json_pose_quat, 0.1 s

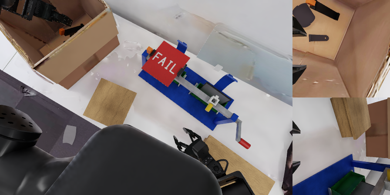R 235 -112 115, 32 75 -57, 92 -39 0, 48. L 404 530 279, 34 -28 -90, -1 -96 29, 50. Camera 159 20 966, 17 9 -98, 47 -88 0
{"right": {"position": [0.235, -0.112, 0.115], "rotation": [0.254, -0.740, -0.488, -0.387], "gripper": 0.048}, "left": {"position": [0.404, 0.530, 0.279], "rotation": [0.146, 0.974, 0.022, 0.169], "gripper": 0.050}}

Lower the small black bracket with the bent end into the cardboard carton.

{"right": {"gripper": 0.049}, "left": {"position": [0.395, 0.532, 0.336], "rotation": [0.145, 0.974, 0.008, 0.172]}}
